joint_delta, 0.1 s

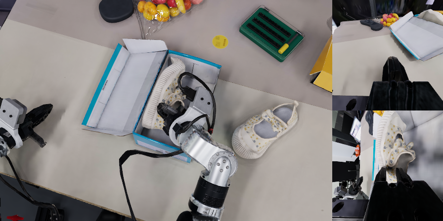R joints -68 16 -24 22 73 72 -60, 381 94 99, 49 61 -62, 10 -75 -66, 21. L joints 7 51 38 3 -35 27 -50, 287 355 68, 91 -24 -34, -25 -97 1, 0. Camera 84 -36 883, 35 15 -93, 40 -92 0

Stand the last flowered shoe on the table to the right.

R496500499502503498501480
